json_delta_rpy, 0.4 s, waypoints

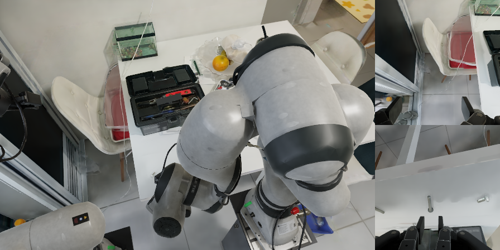R 213 -26 50, 69 -21 -69, 29 96 0, 25. L 352 355 400, 50 -1 -86, -2 -100 0, 89. Camera -170 38 934, 53 -16 -83, -29 -96 0

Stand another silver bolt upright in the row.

{"right": {"position": {"x": 6.0, "y": -7.3, "z": -18.1}, "rotation": {"roll": 0.1, "pitch": 0.2, "yaw": -0.2}}}
